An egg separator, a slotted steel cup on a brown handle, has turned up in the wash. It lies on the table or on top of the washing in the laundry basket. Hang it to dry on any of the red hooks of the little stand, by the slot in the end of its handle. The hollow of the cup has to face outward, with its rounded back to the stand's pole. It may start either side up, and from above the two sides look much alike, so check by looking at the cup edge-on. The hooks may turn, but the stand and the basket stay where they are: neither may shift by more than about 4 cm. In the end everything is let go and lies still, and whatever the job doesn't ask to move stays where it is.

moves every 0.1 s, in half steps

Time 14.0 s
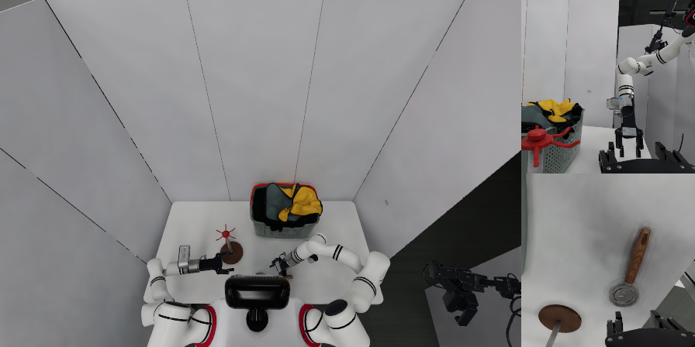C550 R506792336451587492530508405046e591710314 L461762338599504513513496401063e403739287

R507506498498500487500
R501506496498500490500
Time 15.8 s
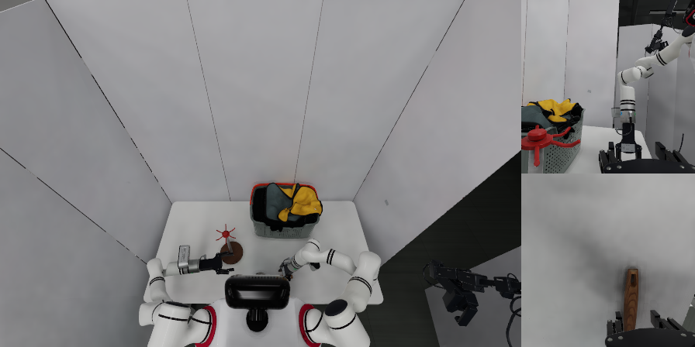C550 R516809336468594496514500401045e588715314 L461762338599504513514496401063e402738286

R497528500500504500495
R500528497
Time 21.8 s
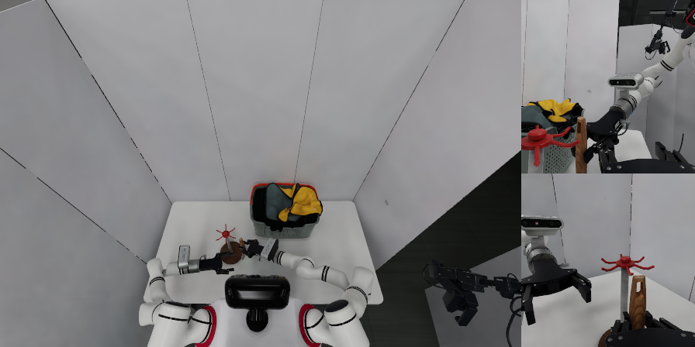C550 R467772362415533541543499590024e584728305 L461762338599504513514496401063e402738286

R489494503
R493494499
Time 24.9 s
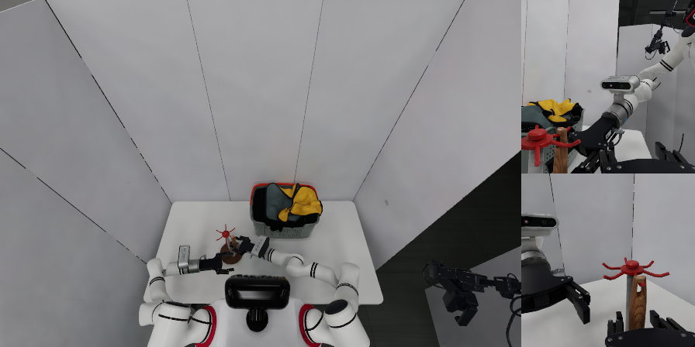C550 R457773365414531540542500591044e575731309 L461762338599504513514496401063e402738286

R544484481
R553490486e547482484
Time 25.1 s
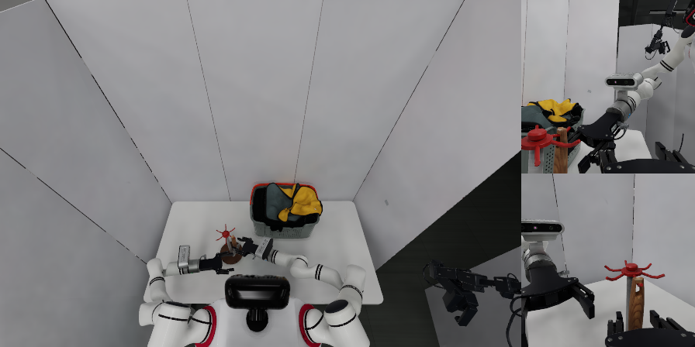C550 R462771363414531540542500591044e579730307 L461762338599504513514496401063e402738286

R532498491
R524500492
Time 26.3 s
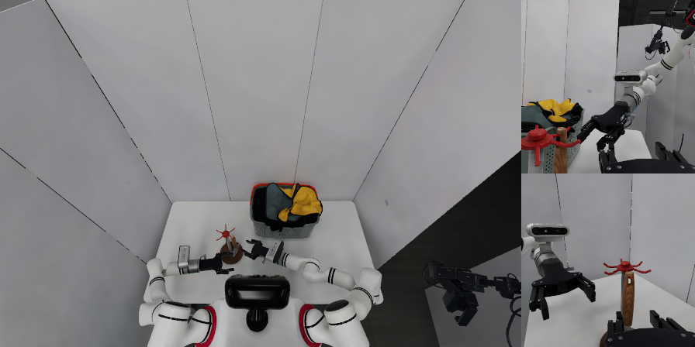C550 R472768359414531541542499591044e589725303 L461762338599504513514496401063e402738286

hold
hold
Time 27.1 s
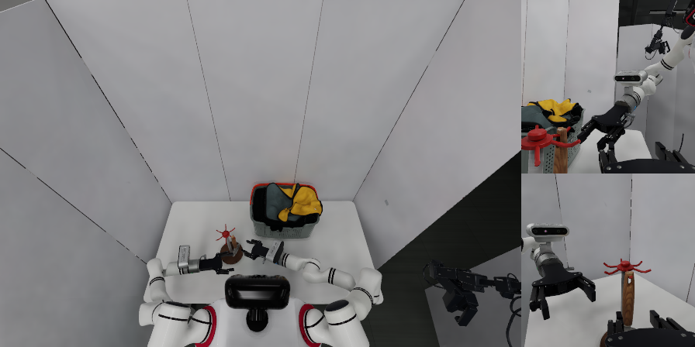C550 R472768359414531541542499591044e589725303 L461762338599504513514496401063e402738286

hold
hold
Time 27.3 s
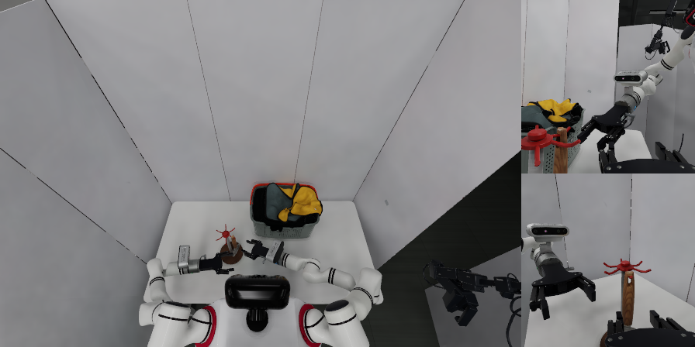C550 R472768359414531541542499591044e589725303 L461762338599504513514496401063e402738286

hold
hold
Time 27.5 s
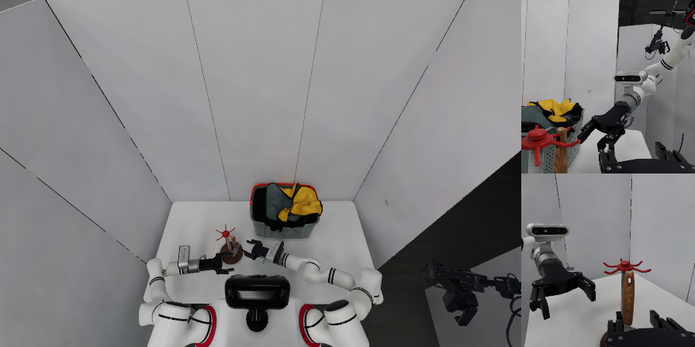C550 R472768359414531540542499591044e589725303 L461762338599504513514496401063e402738286

done
